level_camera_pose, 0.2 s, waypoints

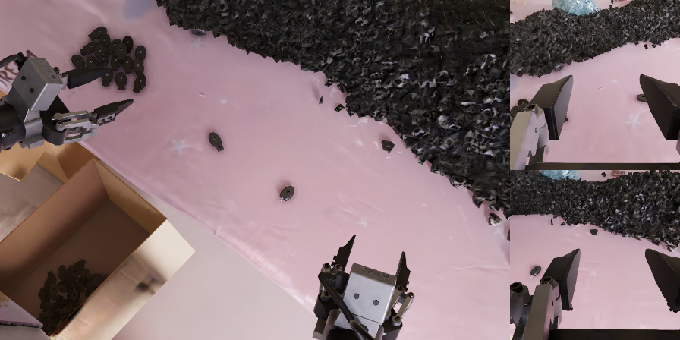R 141 823 317, 32 37 87, 94 1 -35, 58. L -184 830 547, 75 34 57, 60 2 -80, 58. Camera 973, 0 89 46, 100 0 0
R535706329532537587594501465058 L454707387575534557560502420058

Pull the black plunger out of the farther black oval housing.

R531706335523541588596502474026 L454709389577539550552504415022
